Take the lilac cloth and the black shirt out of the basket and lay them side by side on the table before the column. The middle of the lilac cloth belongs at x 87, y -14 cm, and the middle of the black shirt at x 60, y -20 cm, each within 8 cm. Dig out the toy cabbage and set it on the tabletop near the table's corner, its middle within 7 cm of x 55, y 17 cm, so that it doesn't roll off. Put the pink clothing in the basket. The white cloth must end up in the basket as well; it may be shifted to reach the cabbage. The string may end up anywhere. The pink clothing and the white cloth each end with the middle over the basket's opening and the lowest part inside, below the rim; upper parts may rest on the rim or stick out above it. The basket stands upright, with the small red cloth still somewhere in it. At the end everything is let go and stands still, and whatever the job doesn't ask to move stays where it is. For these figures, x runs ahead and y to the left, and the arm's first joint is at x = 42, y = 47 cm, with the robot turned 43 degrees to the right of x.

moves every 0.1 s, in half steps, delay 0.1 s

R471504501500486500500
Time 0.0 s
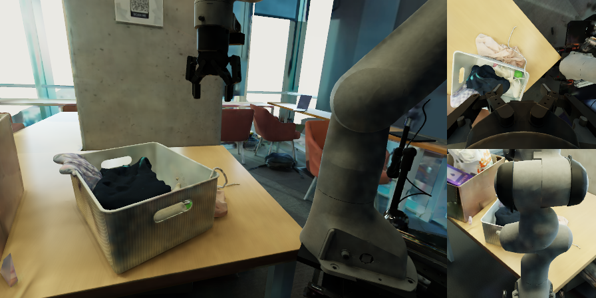C518 R494517401501600498586498449085e596432345

R444506504500474500500
R424510505500470500500
R428510507500470500500
R434506507500470500500
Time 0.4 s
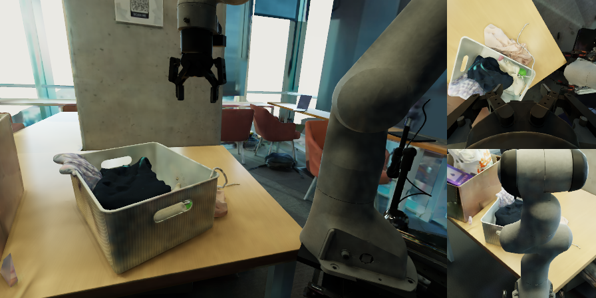C518 R482518401501600498594499466085e587428351

R434504507500470500500
R432506507500470500500
R432508507500470500500
R434508507500470500500
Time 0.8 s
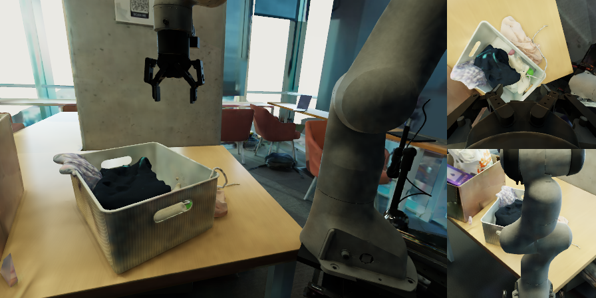C518 R468519402500600498599499489085e575425358

R431508506500470500500
R432508507500470500500
R431508506502470499500
R431506506502470499500
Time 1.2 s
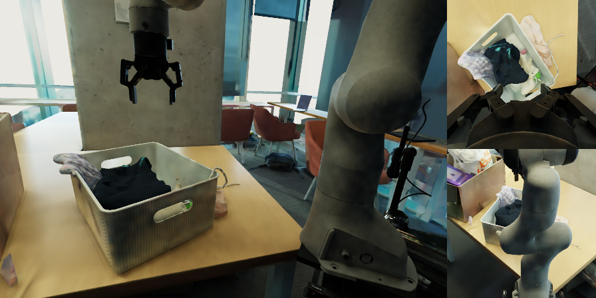C518 R454521403501600499599500512085e562425363

R431506506500470500500
R432508507500470500500
R432508507500470500500
R430508504500470500500
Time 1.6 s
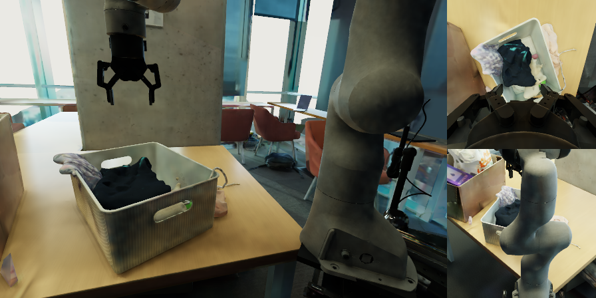C518 R440523404500600500594500534085e549427367

R430506504500470500500
R437506505499474498500
R448506504499478498500
R459504503500482500500
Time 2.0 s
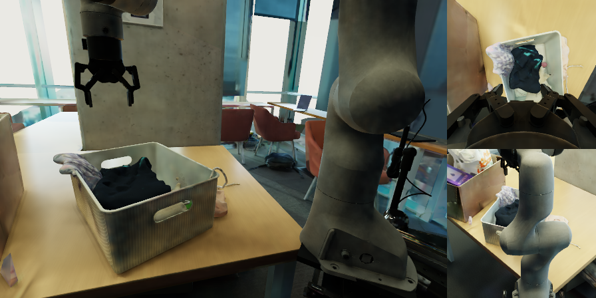C518 R427524405500600500585500553085e538430370

R479502502500490500500
R483502502500492500500
R480504501500490500500
R477504503500490500500
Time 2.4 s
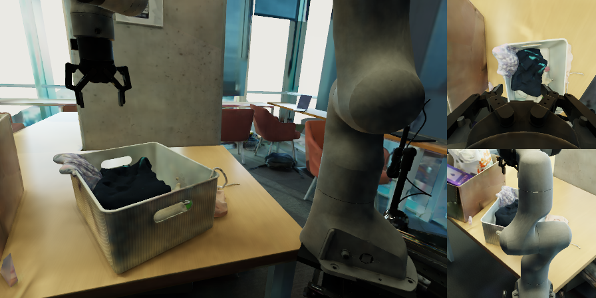C518 R421524405500600500580500560085e533432371

R481504503499492498500
R486502503499494498500
R485502501500494500500
R485504501500492500500
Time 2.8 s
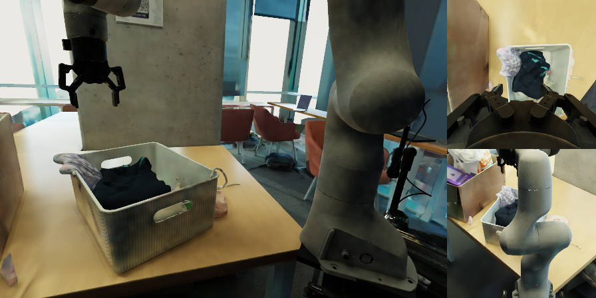C518 R418525405500600499576500564085e530434372

R485504501500492500500
R490502503
hold
hold
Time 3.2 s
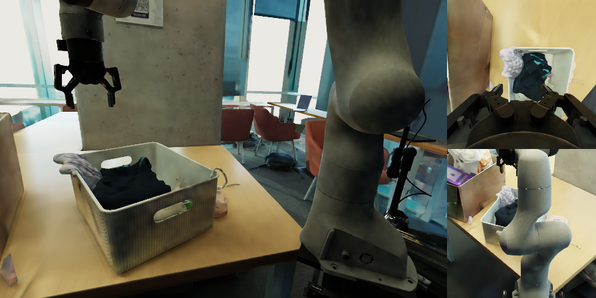C518 R415525405500600499574501567085e528435373

hold
R482520500499500503485
R462540499496502504485
R450554498493502508489
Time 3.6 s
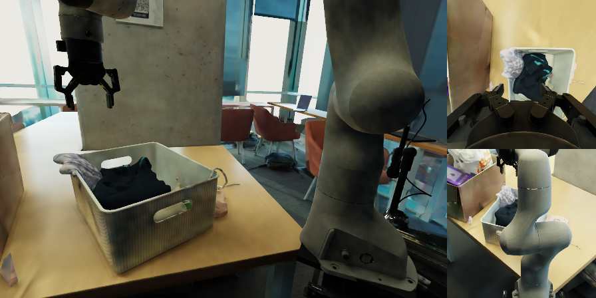C518 R414527405499600499574502567077e527436373

R451550500493500508500
R457540499493500508500
R456542498492502506500
R453548499493500508500
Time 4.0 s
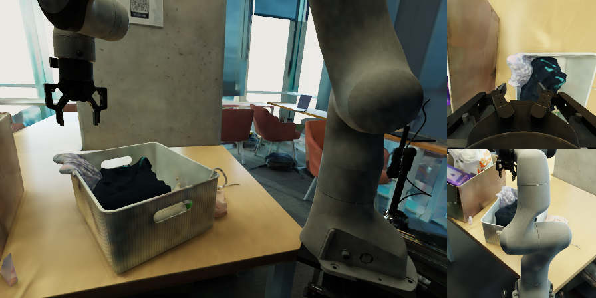C518 R404538405494600494574509566070e519442376

R453550501495500507500
R461550497495500507500
R465550497493500508500
R475556499496500504500
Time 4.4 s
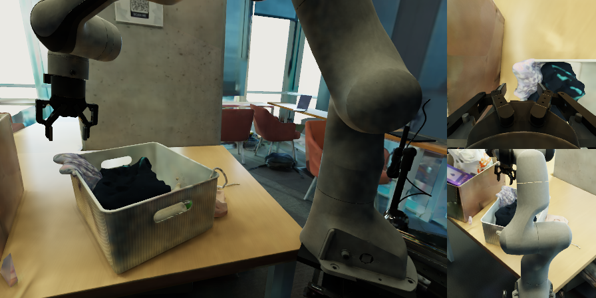C518 R395549405489599490574515566070e512448379

R487560502
R493556499
R496548500
R498540501
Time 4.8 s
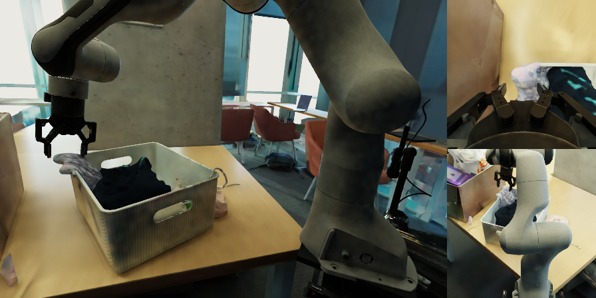C518 R393561405488599488574517566070e507454381

R500538500
R508522507
R517508516
R522484522
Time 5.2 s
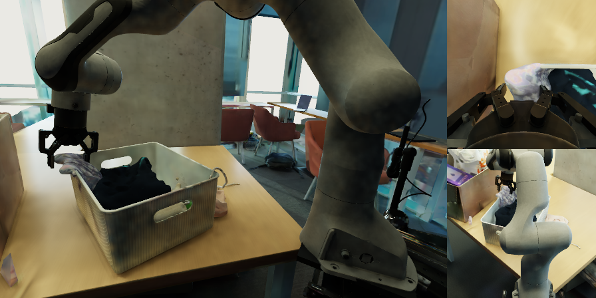C518 R394567406488599488574517566070e506456382

R526472520
R522480512
R515494508
R513504507
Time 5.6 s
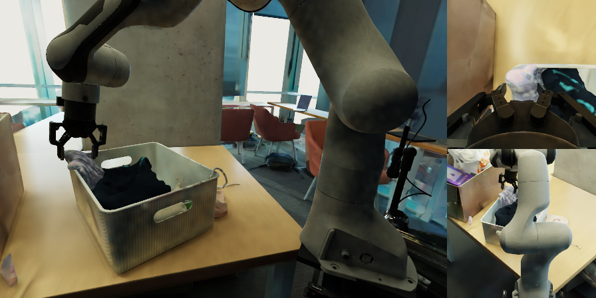C518 R398563410488599489574517566070e509452383

R509502509
R511498508
R510498506
R506500504498500501460
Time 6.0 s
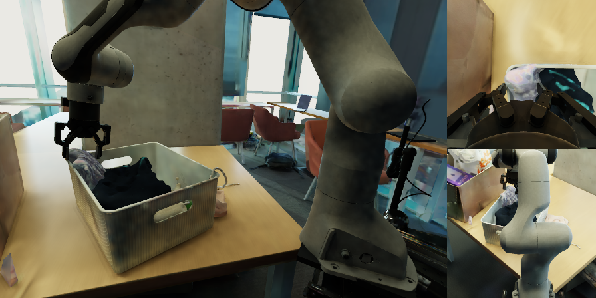C518 R400563411488599488574517566070e510451383

R503500501498500501460
R502500499500500500460
R502500499500500500460
R502500499500500500460
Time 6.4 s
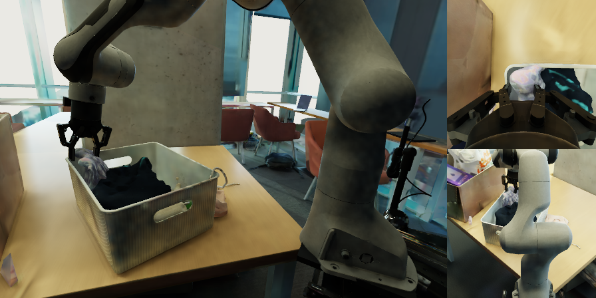C518 R401563412488598488573517566044e510451384

R502500499500502500461
R502500499500502500470
R500500500501500502479
R500500500501500502487
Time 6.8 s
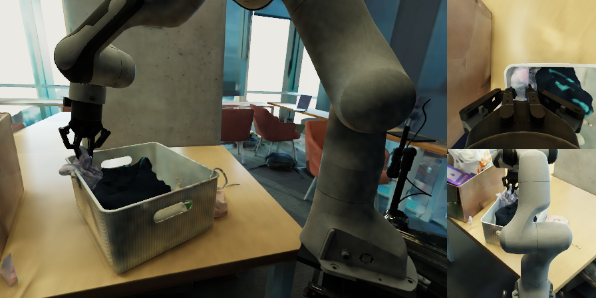C518 R401563412488598488574517565014e511451384

R500498500500500500487
R500500500500500500487
hold
hold
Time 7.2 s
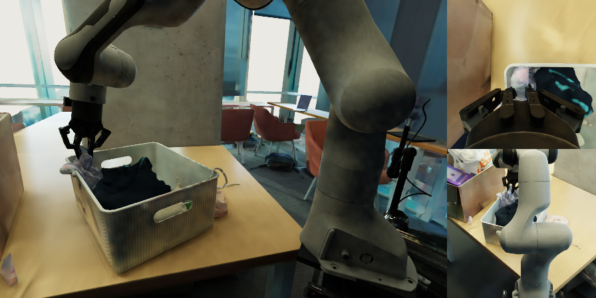C518 R401563412487598488574517565013e511451383

hold
hold
R500454500
R500408500
R502374499
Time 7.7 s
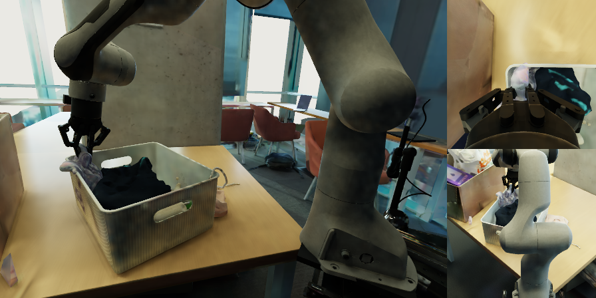C518 R401558412486598488574518565013e512449383

R504382500
R504402503
R502402504
R503396519
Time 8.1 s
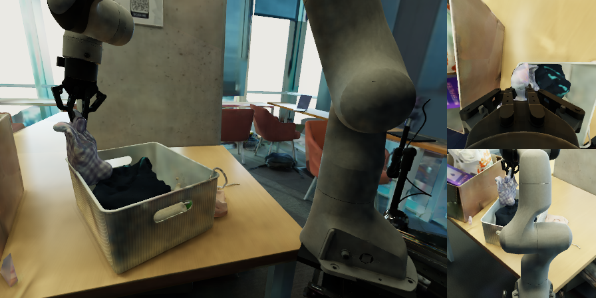C518 R401533412486598488573518565013e519443380

R504398534
R506434555498508501490
R504464561496516504490
R503492563496516506490
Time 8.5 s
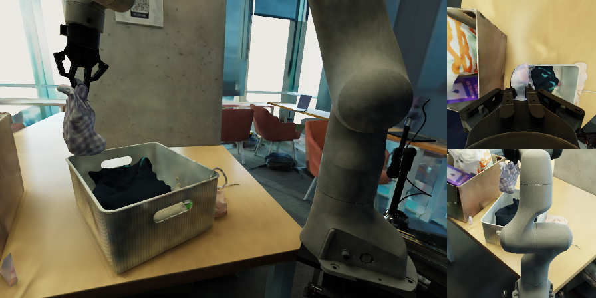C518 R401515420485598488576519562013e522441381

R499498565496514506490
R499500565496512506490
R500504567496512506490
R502506566496512506490
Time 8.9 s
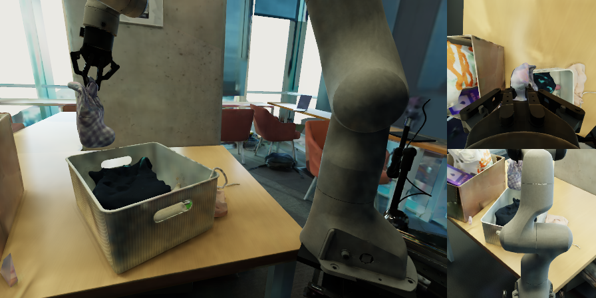C518 R402514434479597488581524553013e521443386

R501506564496512506490
R500504567498512505490
R500504567498512505490
R499504565496512506490
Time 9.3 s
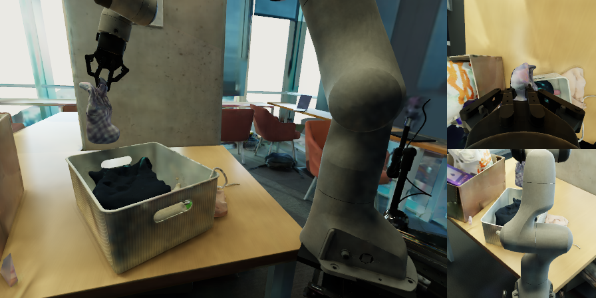C518 R403516448473596488585529544013e520445391

R500504567496512506490
R501504569496512504490
R500504567496512504490
R501506564496512506490
